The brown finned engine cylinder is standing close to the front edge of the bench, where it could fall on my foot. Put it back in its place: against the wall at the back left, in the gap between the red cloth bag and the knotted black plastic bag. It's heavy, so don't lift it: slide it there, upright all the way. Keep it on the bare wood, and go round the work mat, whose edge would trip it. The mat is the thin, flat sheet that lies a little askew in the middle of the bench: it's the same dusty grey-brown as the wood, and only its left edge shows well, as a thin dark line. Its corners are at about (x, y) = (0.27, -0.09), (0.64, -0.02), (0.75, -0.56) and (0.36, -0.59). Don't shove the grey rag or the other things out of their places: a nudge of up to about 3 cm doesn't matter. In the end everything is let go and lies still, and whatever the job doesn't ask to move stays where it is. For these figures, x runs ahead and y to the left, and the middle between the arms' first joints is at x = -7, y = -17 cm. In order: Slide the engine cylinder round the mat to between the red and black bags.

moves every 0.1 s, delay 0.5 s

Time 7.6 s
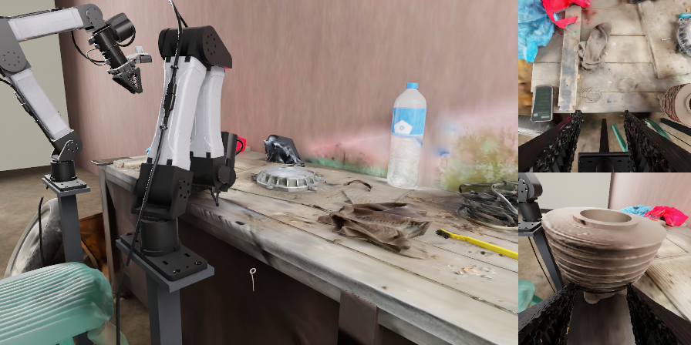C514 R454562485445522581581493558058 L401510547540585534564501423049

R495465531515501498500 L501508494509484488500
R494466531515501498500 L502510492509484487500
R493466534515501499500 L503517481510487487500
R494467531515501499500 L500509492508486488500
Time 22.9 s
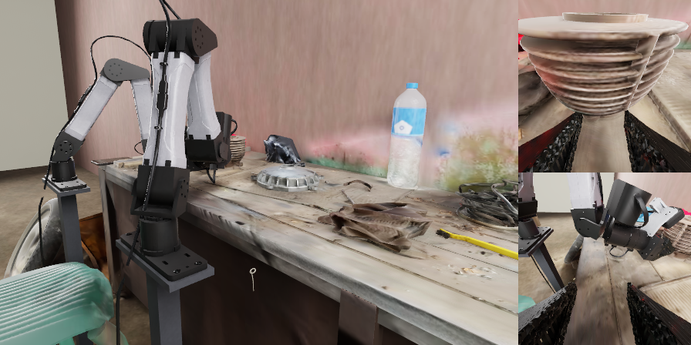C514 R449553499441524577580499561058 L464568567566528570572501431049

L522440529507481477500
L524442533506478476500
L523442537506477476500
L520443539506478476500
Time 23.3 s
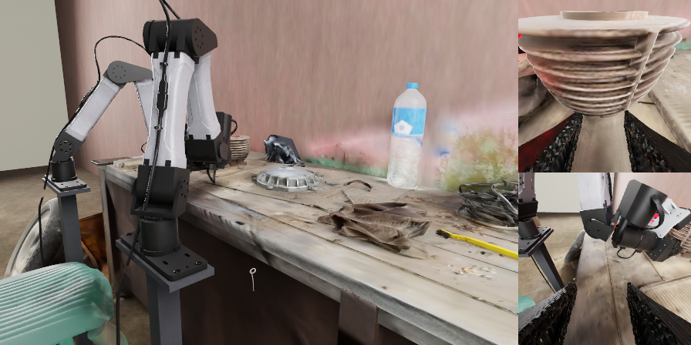C514 R449553499441524577580499561058 L468568571562528574576503435049

L517443540506479477500
L514444541507480477500
L512446541507480478500
L510447543507481478500
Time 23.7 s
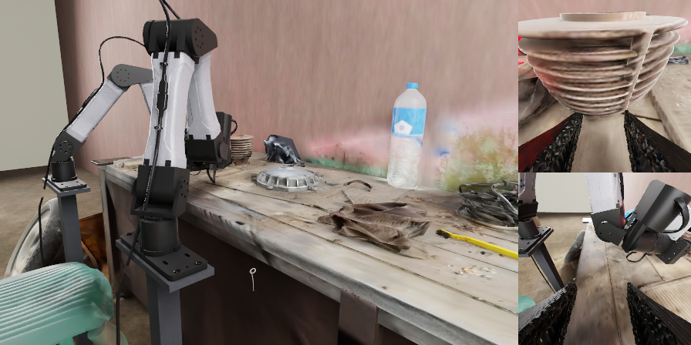C514 R449553499441524577580499561058 L473568574552528581583504445049

L508448544506482479500
L506449546506484480500
L505450548507486481500
L504450550507487481500
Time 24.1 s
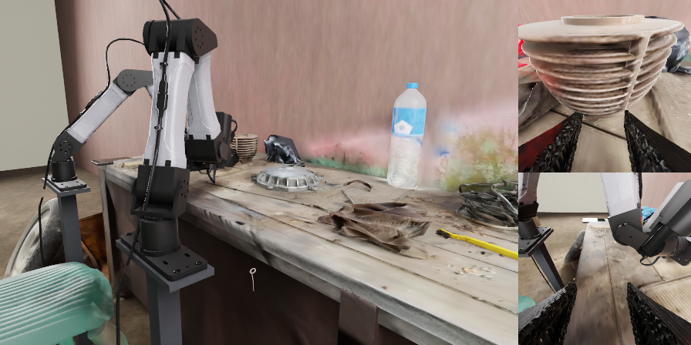C514 R449553499441524577580499561058 L477567579543527586589504454049

L503450552507488481500
L502450552507490481500
L502450553508491481500
L502450553508493482500
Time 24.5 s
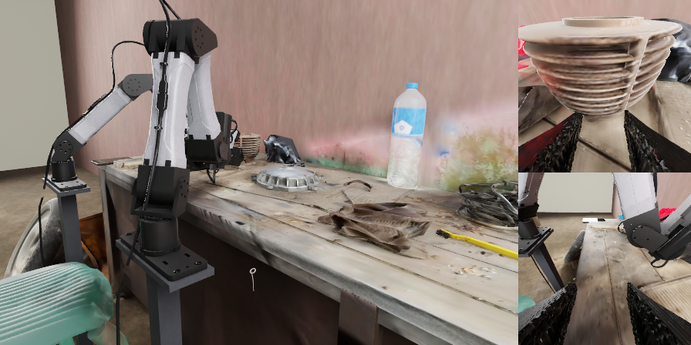C514 R449553499441524577580499561058 L481567583537527589592504461049

L502449553508495482500
L502449553509497483500
L502448553509498483500
L504447552510500483500
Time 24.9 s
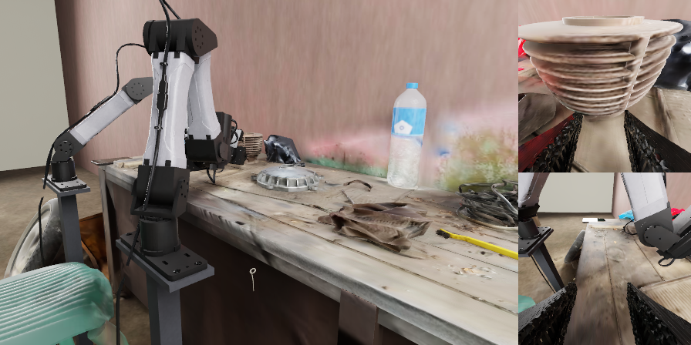C514 R449553499441524577580499561058 L483567589535527590593503463049

L505446551510502483500
L504445545510501483500
L505443544511502483500
L507441544512504482500
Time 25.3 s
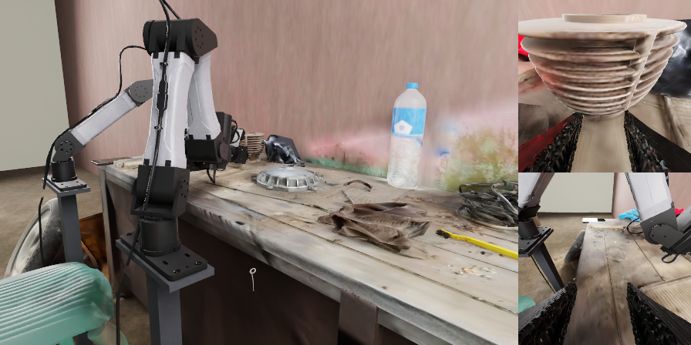C514 R449553499441524577580499561058 L484568595537528589592502461049

L507441541512502482500
L509439542512503482500
L508439537512501481500
L510438538512502481500
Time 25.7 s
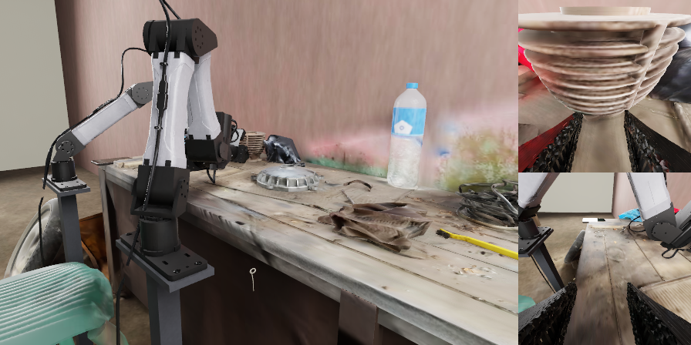C514 R449553499441524577580499561058 L485569600542529586590502456049

L508438535512501481500
L510437538512502482500
L509437535512501482500
L511437538512502482500
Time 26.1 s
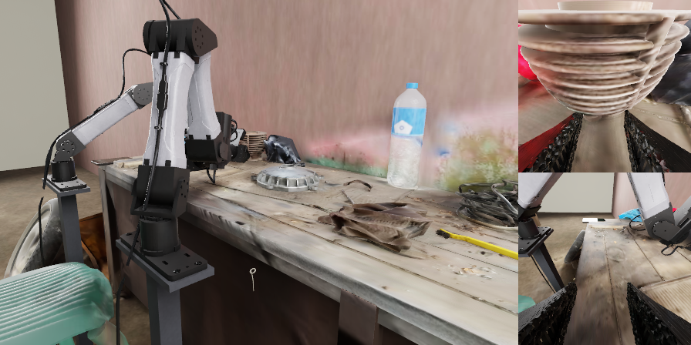C514 R449553499441524577580499561058 L486569604546530584587502451049

L510437535512501482500
L512436537513501482500
L510436533513500481500
L511435535513501481500
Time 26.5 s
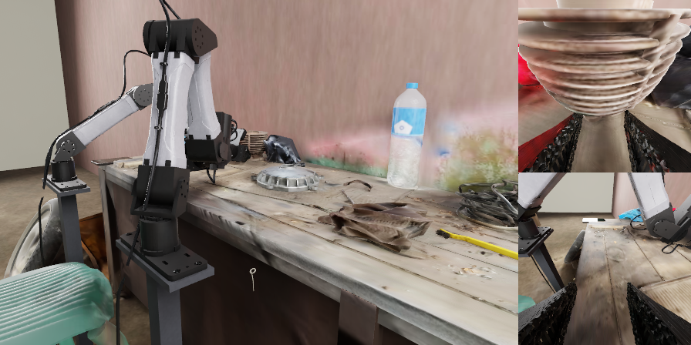C514 R449553499441524577580499561058 L487569607549530582586502448049

L509435532512501482500
L508435530512500482500
L510435532512500482500
L509435530513499482500
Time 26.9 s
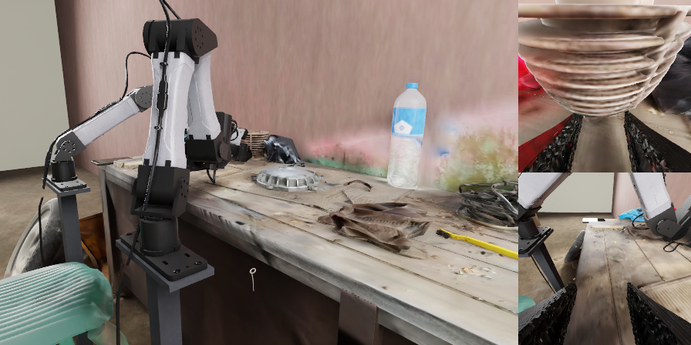C514 R449553499441524577580499561058 L489570610551530581584502446050

L511436534513500482500
L509435530513500482500
L510435532512499482500
L508435529512499482500
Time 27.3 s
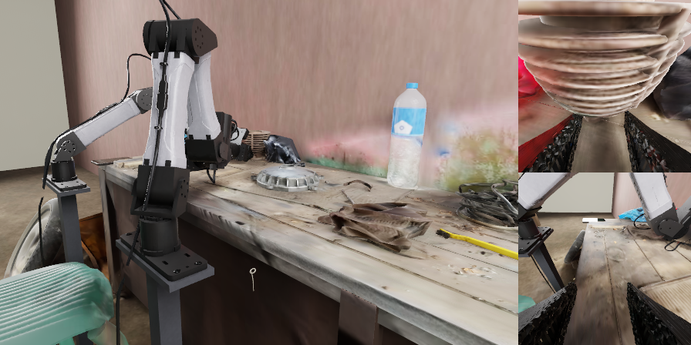C514 R449553499441524577580499561058 L489570612552530580584502445050

L509435531512499482500
L509435531512499481500
L509435530513499481500
L508434530513499481500
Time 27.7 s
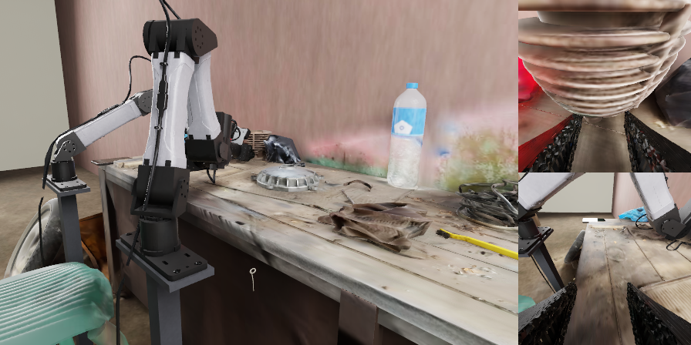C514 R449553499441524577580499561058 L491570614552530580583502444050

L507434527513499482500
L504444514511499484500
L501454502509500486500
L500461494508501488500
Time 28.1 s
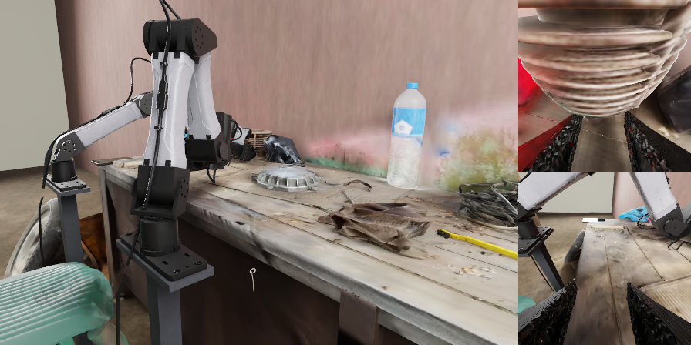C514 R449553499441524577580499561058 L492570616553530580583502444050

L491448482505502492500
L485433471501503498500
L492429476502503496540
L495417477504502493540
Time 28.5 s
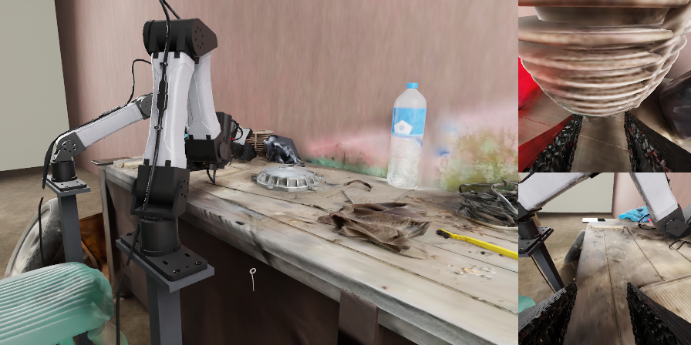C514 R449553499441524577580499561058 L493570617553529580583501444049

L494426470503503495526
L491446466501503499506
L494450469
L499462479
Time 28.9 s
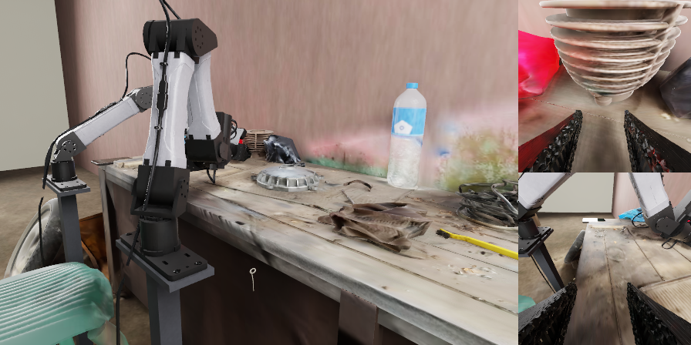C514 R449553499441524577580499561058 L485563613552530580583502445068

L500476486
L501489490
L502494490
L503492490
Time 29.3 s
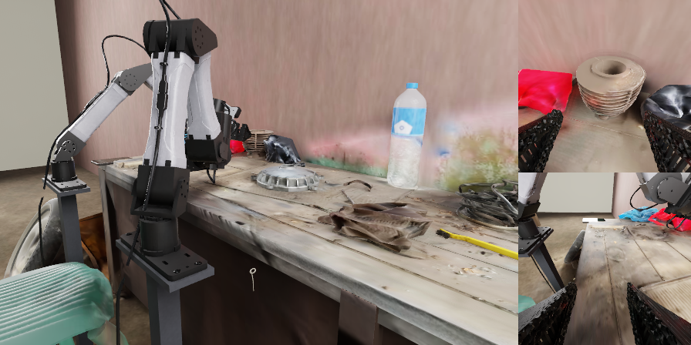C514 R449553499441524577580499561058 L482545606554525580583500444094

L503489492
L503487494
L502489497
L501495499
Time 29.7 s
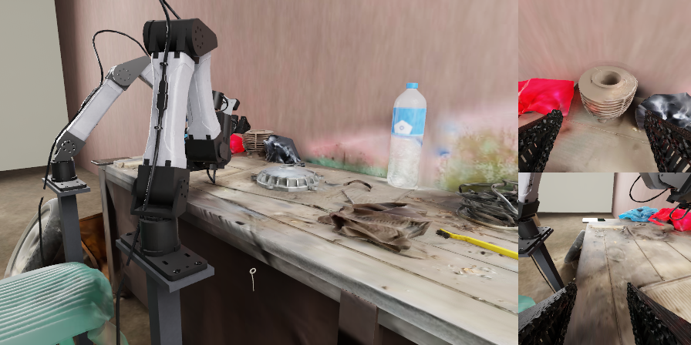C514 R449553499441524577580499561058 L482541605554525580583501444094

hold
L501503500
L501502500
L501502500
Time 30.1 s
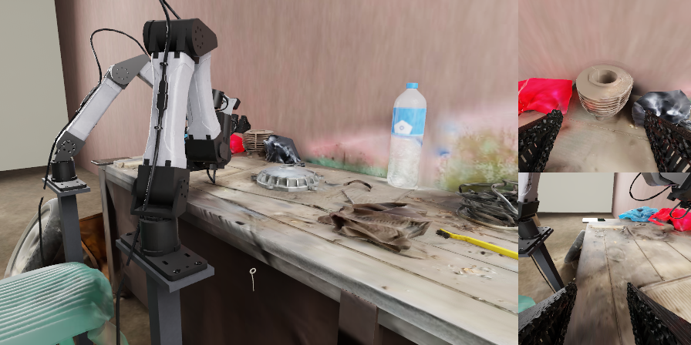C514 R449553499441524577580499561058 L482538603555525580582500443094

L501502500
L501502500
L501502500
L501502500
L501502500
L501502500
L501507501500500500460
L502512502500500500460
L505526505500499500474
L508540508500499500495
L511553512
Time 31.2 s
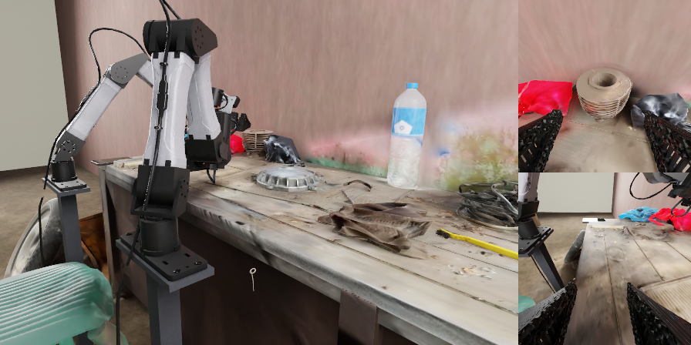C514 R449553499441524577580499561058 L482538603555524580582500443094

L513559514499498501500
L512543515
L515530519502498496500
L517525523503498494500
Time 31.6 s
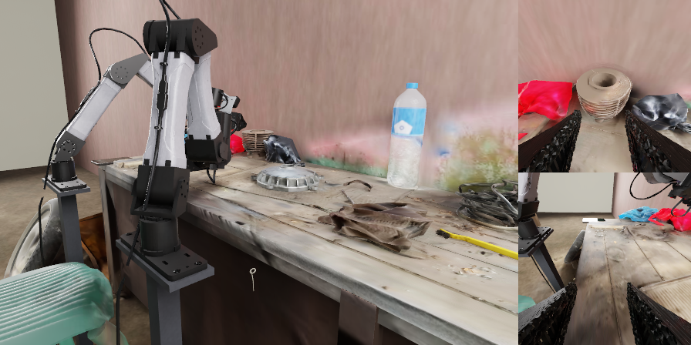C514 R449553499441524577580499561058 L483540603555524580582500443050

L515520520503498495500
L510523520502498497500
L507521521501498498500
L508514524502498498500
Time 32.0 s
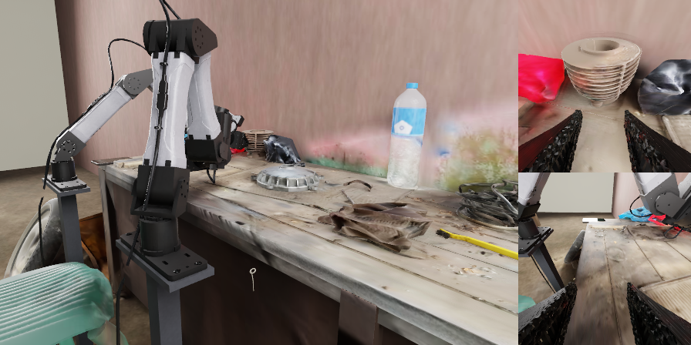C514 R449553499441524577580499561058 L486558605554530579582502443050

L506514524501498498500
L501505524502497497500
L496499525503496496500
L494493527503495495500
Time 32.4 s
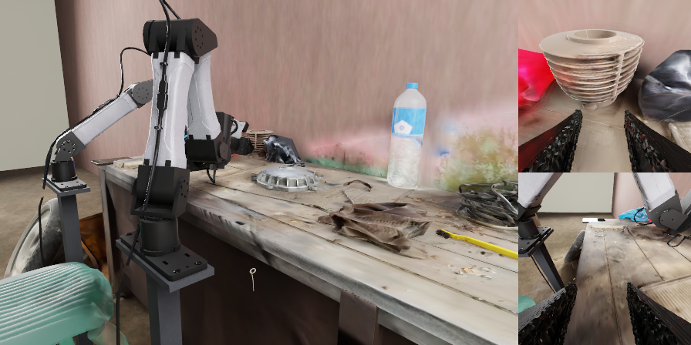C514 R449553499441524577580499561058 L491563608554527580582500443050

L494486533505495493500
L496482536506495492500
L497479538506495491500
L497488521504497494500
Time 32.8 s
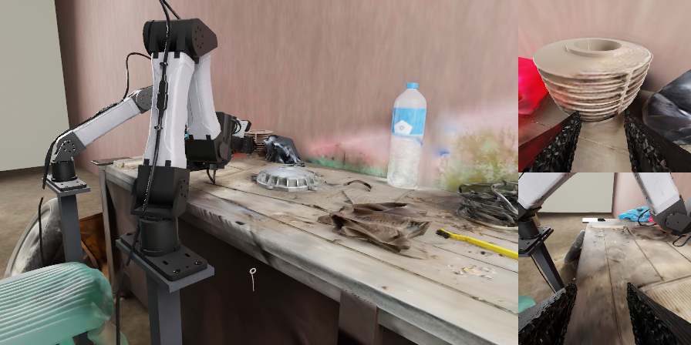C514 R449553499441524577580499561058 L493561613554522581583498445050

L497497502503499497500
L496504490501500499500
L488490478499501502500
L480470469498502505500
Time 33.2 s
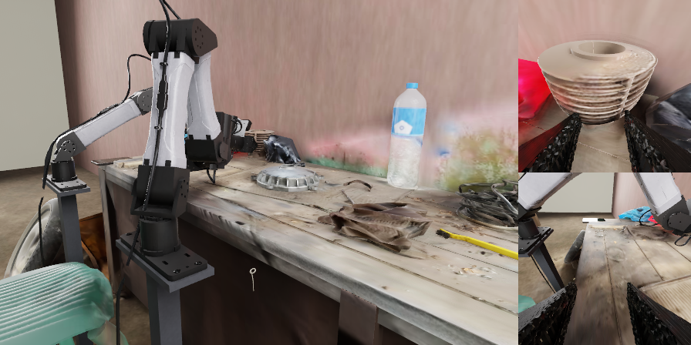C514 R449553499441524577580499561058 L493560617552521583585498447050

L481436465500502501540
L492430478503501496540
L491432481504500494526
L487457485501499498505
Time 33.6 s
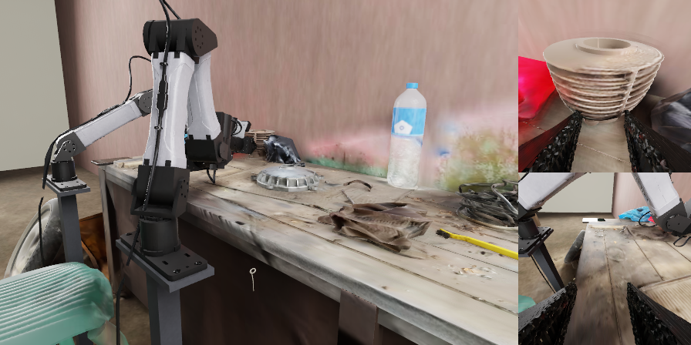C514 R449553499441524577580499561058 L491566615551525582585499447050

L482473485499498502500
L488480491499497502500
L492485496500497501500
L494493500500497501500
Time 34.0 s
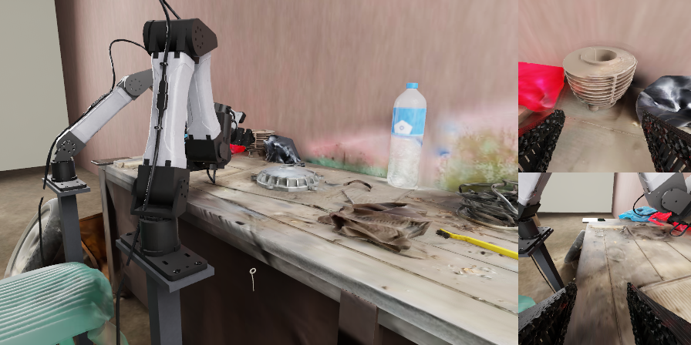C514 R449553499441524577580499561058 L487546605555523580583498444091

L495498501500497502500
L495498501500497502500
L495497501
L496496501
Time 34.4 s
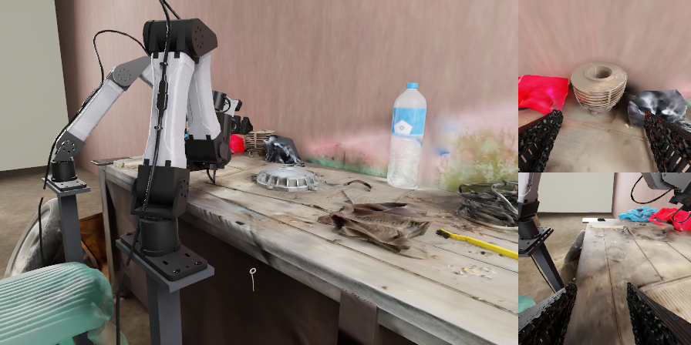C514 R449553499441524577580499561058 L485540601555524580583498444093

L498494501
L499494500
L500495500
L500497500
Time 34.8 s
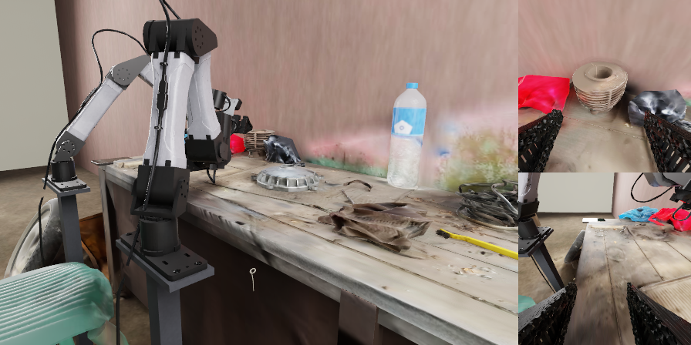C514 R449553499441524577580499561058 L484541601553526580583500445093

hold
hold
hold
hold
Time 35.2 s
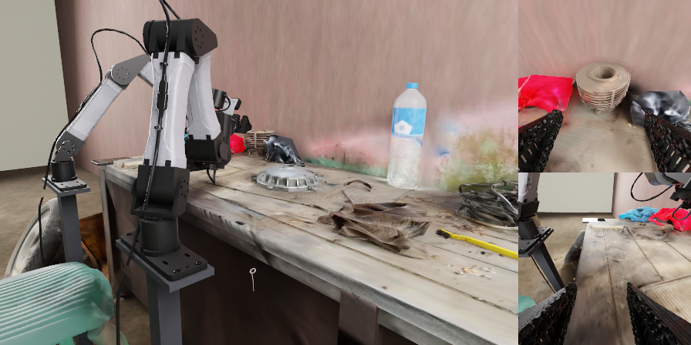C514 R449553499441524577580499561058 L483540601552526581584500446093

hold
hold
hold
hold
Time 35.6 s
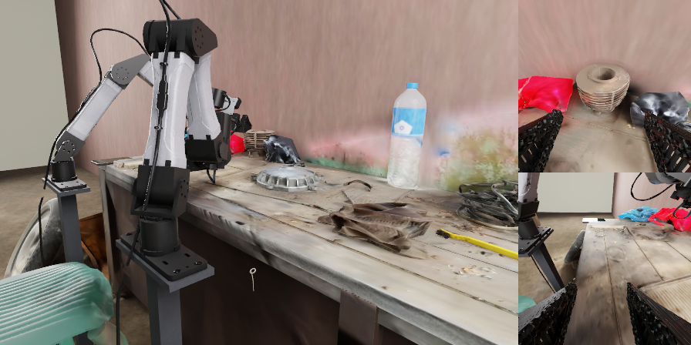C514 R449553499441524577580499561058 L483539601552526581584500446093

hold
hold
hold
hold
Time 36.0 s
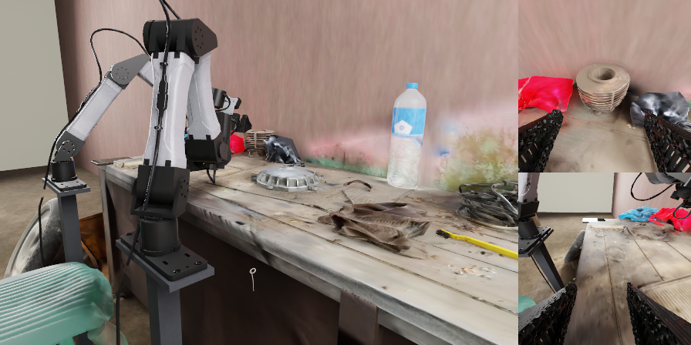C514 R449553499441524577580499561058 L483539601552526581584500446093

hold
hold
hold
hold
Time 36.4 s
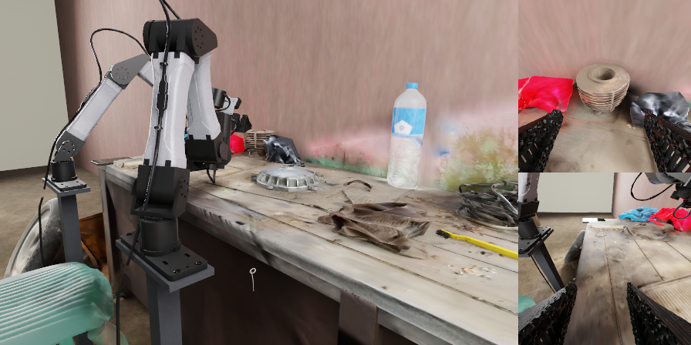C514 R449553499441524577580499561058 L483539601552526581584500446093

done
